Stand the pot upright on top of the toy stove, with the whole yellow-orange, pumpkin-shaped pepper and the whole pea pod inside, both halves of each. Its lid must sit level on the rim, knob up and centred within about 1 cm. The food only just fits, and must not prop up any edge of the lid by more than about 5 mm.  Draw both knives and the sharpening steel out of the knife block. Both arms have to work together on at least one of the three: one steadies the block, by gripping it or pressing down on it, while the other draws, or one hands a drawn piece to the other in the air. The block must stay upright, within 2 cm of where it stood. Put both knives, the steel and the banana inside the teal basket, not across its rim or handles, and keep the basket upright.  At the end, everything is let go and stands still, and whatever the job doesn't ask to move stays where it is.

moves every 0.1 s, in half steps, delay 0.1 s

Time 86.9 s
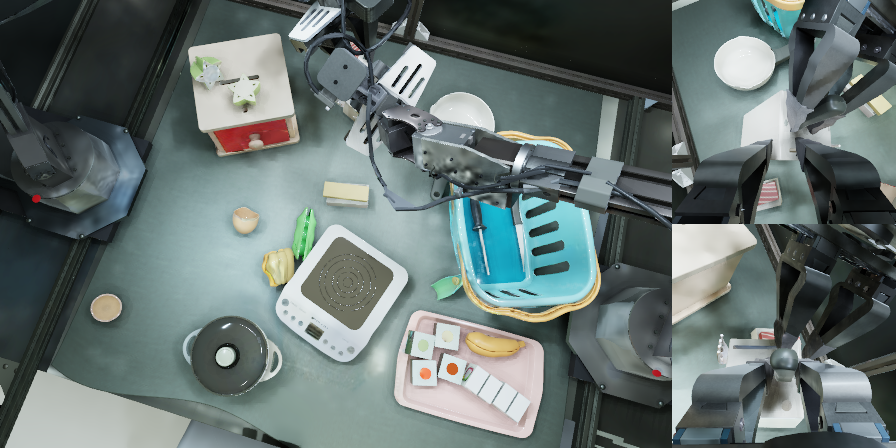C577 R514646343470557577445556438014 L514648346547580463566497575021

R501500498500500500487 L494514498
L497514498
L496514499
L494514498
L494514498
L496514499
L494514498
L496514499
L494512498
L494514498
R490482490 L496514499
R482460481 L494514498
R472438474 L496514499
R466426469 L494514501
R463420466 L494514501
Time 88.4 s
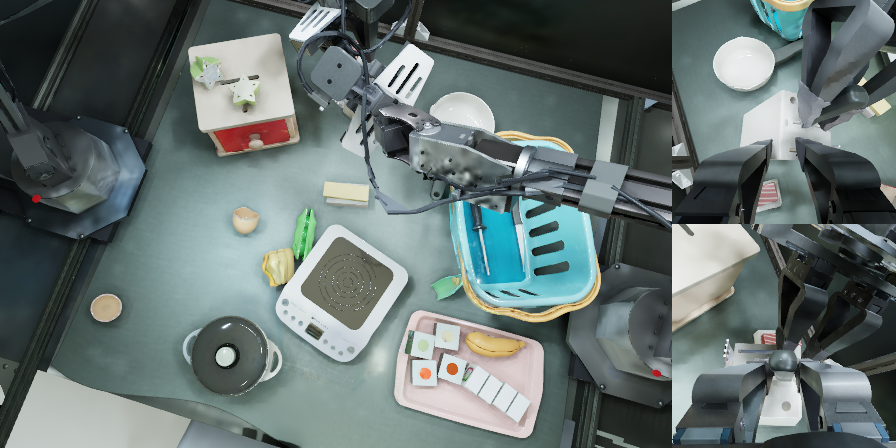C577 R511640339471557577446556437014 L514648346546580463566497575021

R466426469 L494514501
R467428470 L494514501
R467428470 L493514500
R470426467498504503490 L494514501
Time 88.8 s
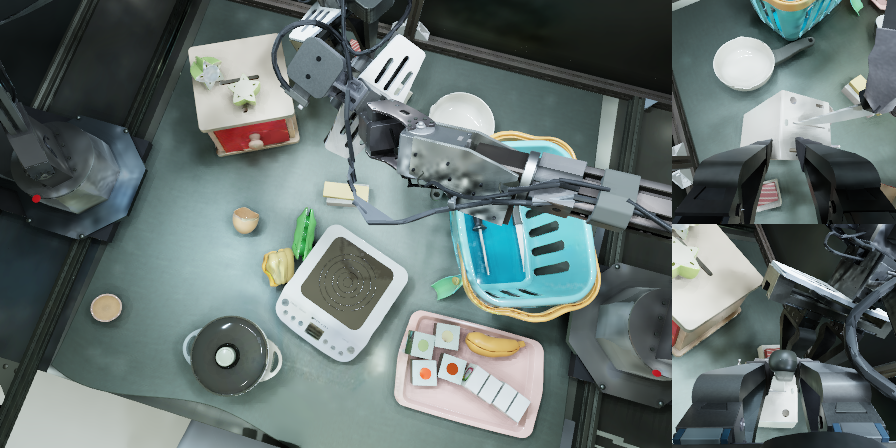C577 R506629334471557577446556438014 L514648346546580463566497575021

R469424464495506504490 L494514501
R499424442484516505490 L494514501
R528430421474524505490 L494514501
R551446423472524504490 L494514501
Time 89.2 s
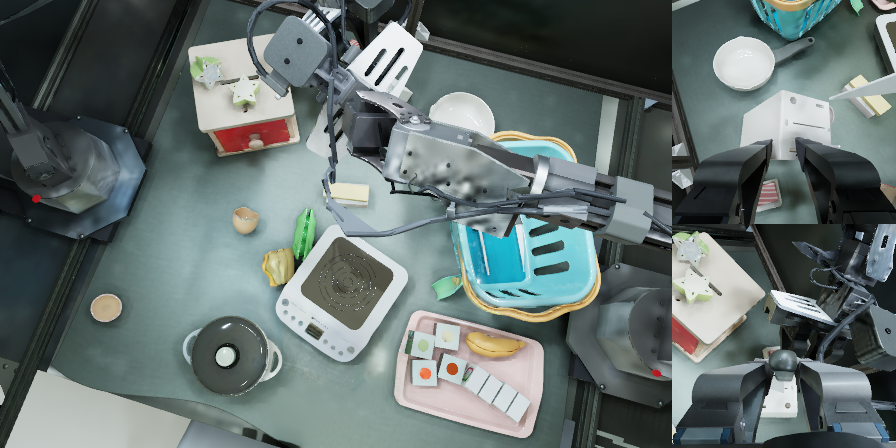C577 R506617325478564574438550439014 L514648346546580463566497575021

R559462436476520505490 L493514502
R563476447478520506490 L494514501
R545492464485514503490 L494514501
R548506466484512501490 L494514501
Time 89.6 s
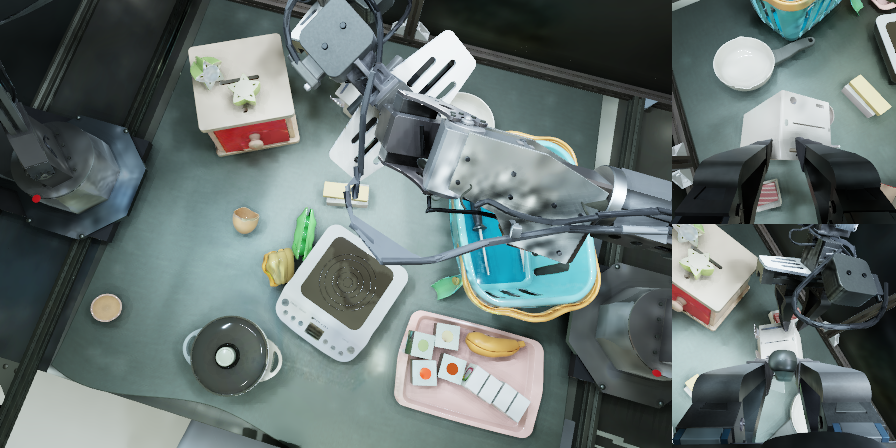C577 R517611315484572568429540441014 L514648346546580463566497575021

R554518463482514501490 L494514501
R568522461479518501490 L494514501
R549518472486514499490 L494514501
R551522476486514499490 L494514501
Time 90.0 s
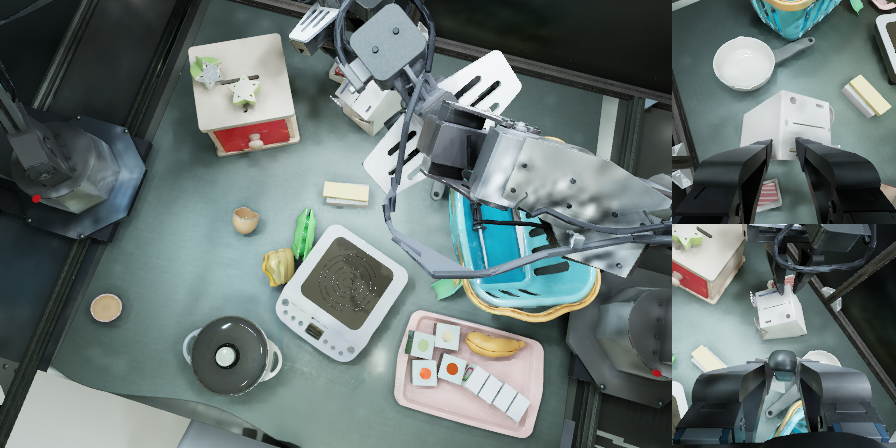C577 R527613308489578561423532445014 L514648346546580463566497575021

R558530474480516500490 L494514501
R570534471477518500490 L494514501
R552528482484514498490 L494514501
R552530484486516499490 L493514502
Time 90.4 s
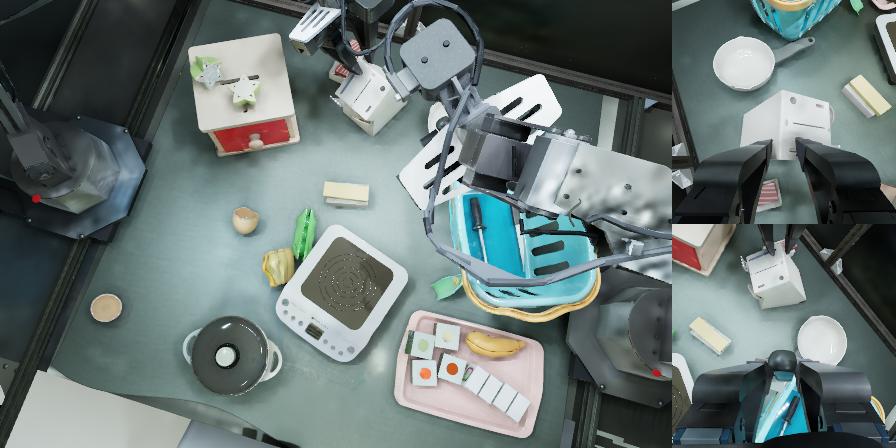C577 R538617302493585553418525449014 L514648346546580463566497575021

R560538480481518498490 L494514501
R571540476477520500490 L494514501
R552532484483516499490 L494514501
R551538483484516498490 L494514501
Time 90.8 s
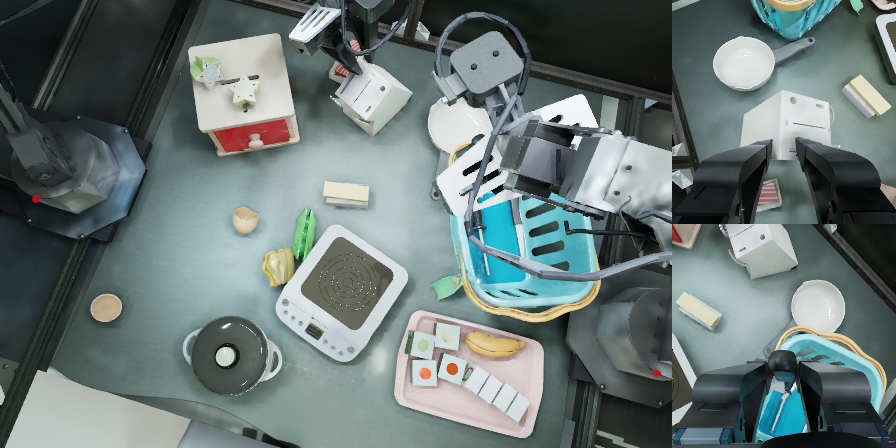C577 R547621298496589545413519455014 L514648346546580463566497575021

R557546481481516498490 L494514501
R565554477478520499490 L494514501
R548540486483516499490 L494514501
R541550486483516499490 L494516501
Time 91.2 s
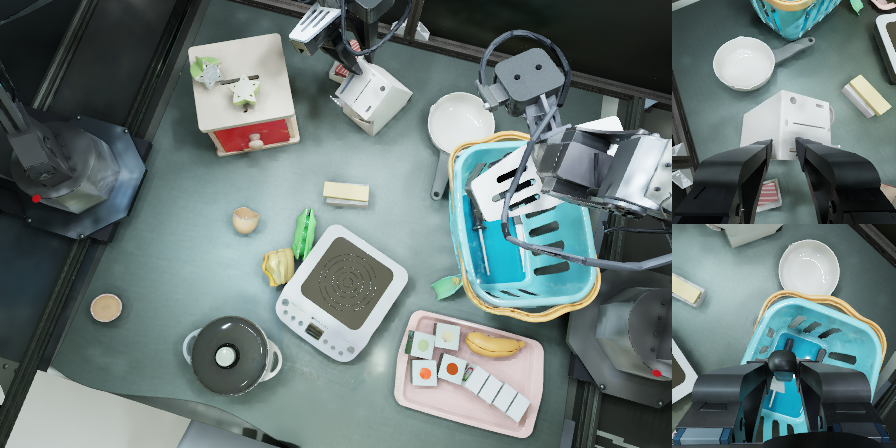C577 R558628293499594535408513463014 L514648346546580463566497575021

R543560483480516500490 L494514501
R550570480477520497490 L494514501
R537554488482516497490 L494514501
R530560490481514498490 L494514501
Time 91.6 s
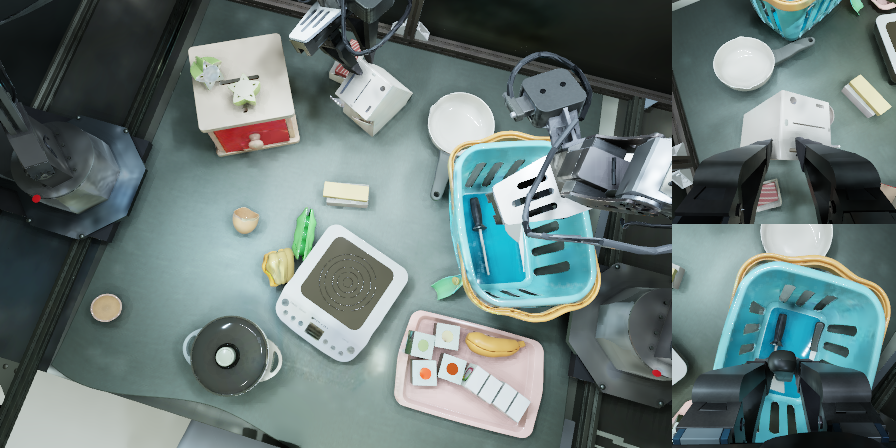C577 R565636289501597525405508471014 L514648346546580463566497575021

R526574489480516500490 L494514501
R531586489476520499490 L494514501
R520562493481514498490 L494514501
R514566495478518499490 L494514501
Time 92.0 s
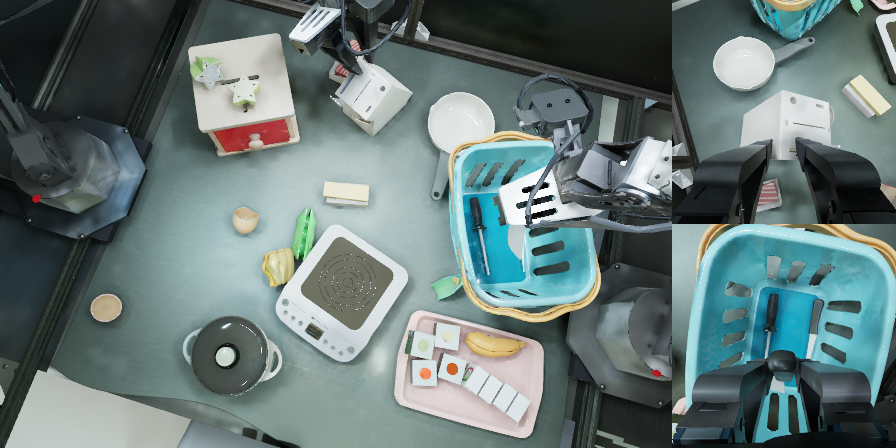C577 R570646287501599515402504480014 L514648346546580463566497575021

R509580494473522499490 L494514501
R508570496476520499490 L494514501
R507572498480514497490 L494514501
R504572498485508496490 L494514501
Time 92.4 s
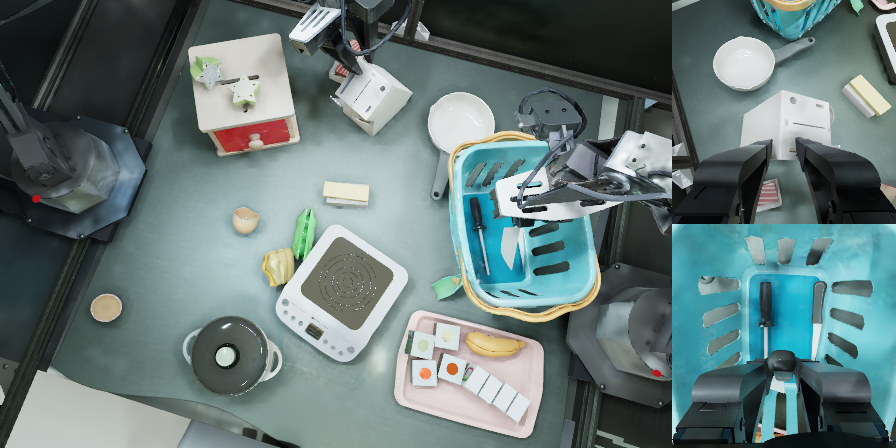C577 R570656286500600504400500491014 L514648346546580463566497575021

R504562498488504496490 L494514501
R504554508491502496490 L494514501
R503548512494500495490 L494514501
R503546515494500495490 L494514501
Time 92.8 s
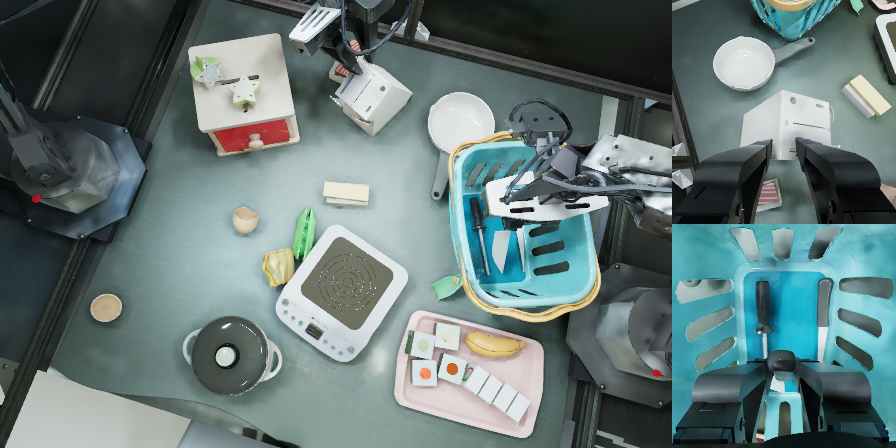C577 R570662288500600502400500493014 L514648346546580463566497575021

R505542514495500496490 L494514501
R506538512495500496490 L494514501
R506534509494500495490 L494514501
R507532508495500494490 L494514501
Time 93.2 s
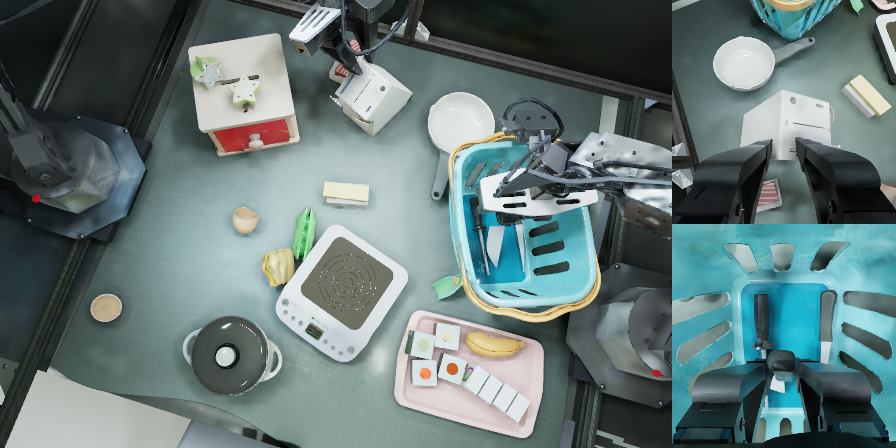C577 R570666290500600502400500493014 L514648346546580463566497575021

R505532506494498495490 L494514501
R504532508495498496490 L494514501
R505530506494498495490 L494514501
R508526503495500494490 L494514501
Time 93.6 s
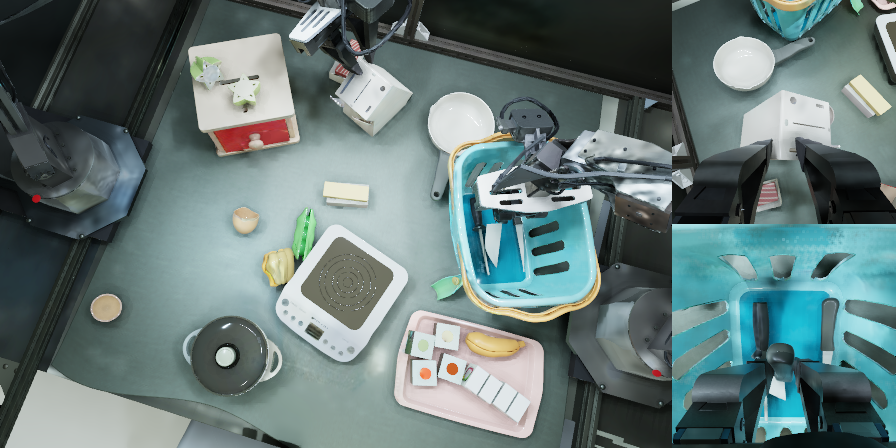C577 R570668292499600502400499493014 L514648346546580463566497575021

R507520500495498494490 L494514501
R506518499495500496490 L494514501
R506518499495498496490 L493514502
R506518499494500495490 L494514501
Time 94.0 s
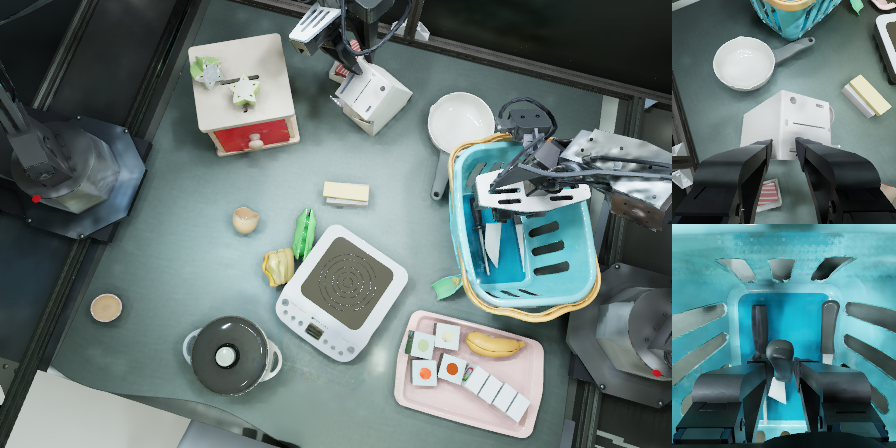C577 R570669292500600502400500493014 L514648346546580463566497575021

R505514496495498496490 L494514501
R504508498 L494514501
L494514501
L494514501
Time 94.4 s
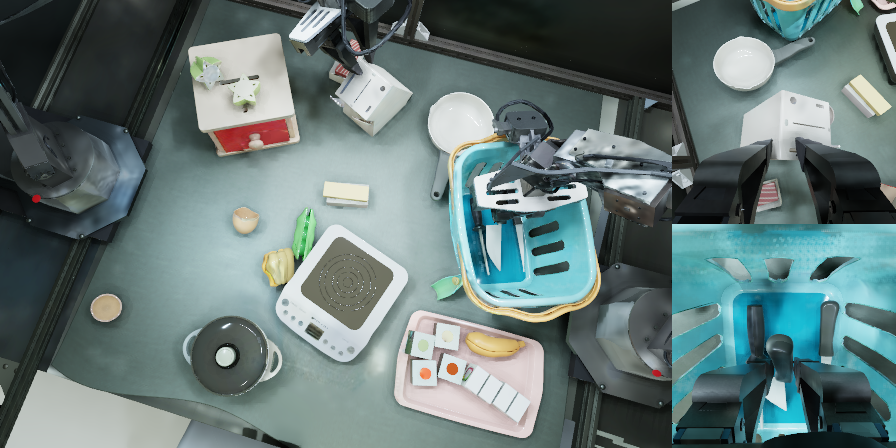C577 R570671292501600500400501492014 L514648346546580463566497575021

L494514501
L494514501
L494514501
L494514501
R500498500500500500529 L494514501
R500498500500500500529 L494514501
R500498500500500500522 L494514501
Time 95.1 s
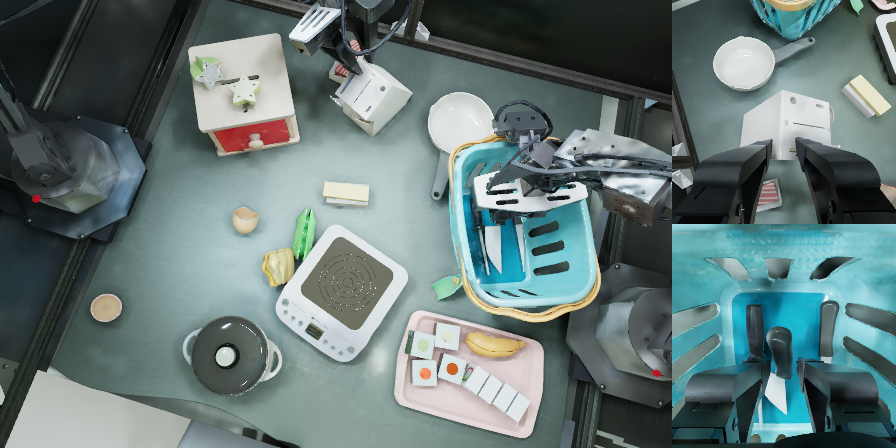C577 R571671292501600500400501492039 L514648346546580463566497575021

R499498502500502500505 L494514501
L494514501
L494514501
L494514501
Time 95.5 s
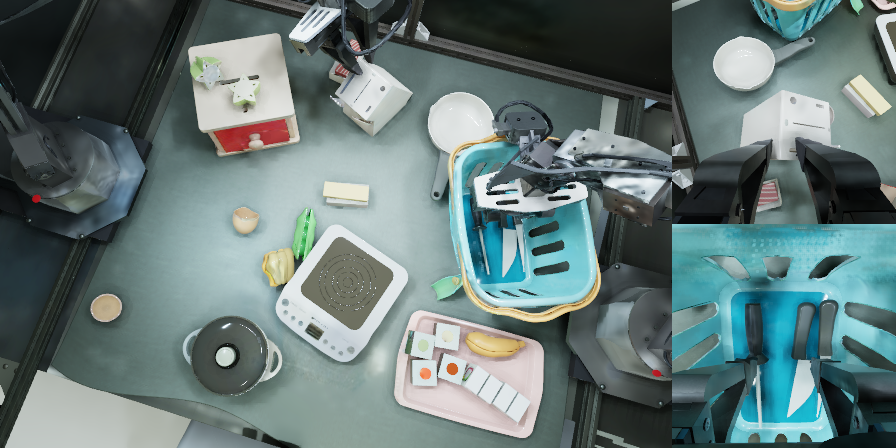C577 R571671291502600499400502492042 L514648346546580463566497575021

R499470502 L499506502
R497440500 L503500502
R498414499504492501500 L505484504
R498402496507482500500 L506466505
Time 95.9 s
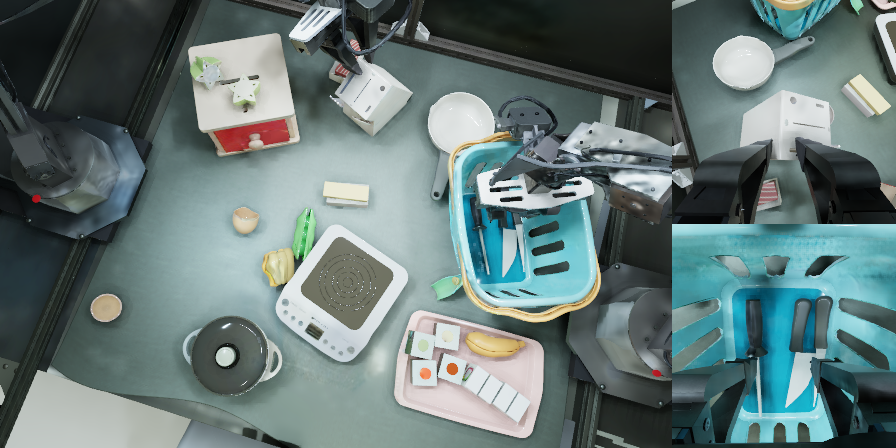C577 R571661291503600499401503490042 L514648346544581462566499575021

R498404483510468500500 L501442488
R495408466511458498500 L497424475
R497426458511460498500 L489420452502500494500
R498438456511466498500 L483428434503502492500
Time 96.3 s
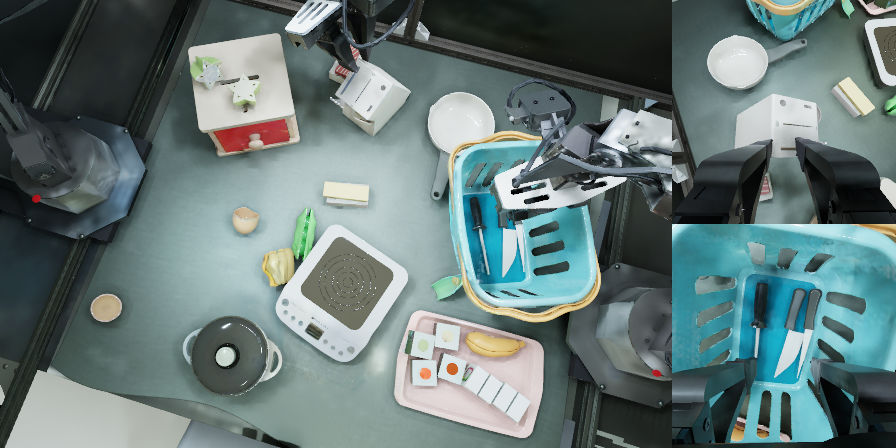C577 R572648287504600505405506470042 L511640341543582462566500575021

R500448457510468500500 L474444425502502494500
R496464472507478500500 L485462451
R497468470507478500500 L482474451503496500500
R499466462508476499500 L476484442505494504500
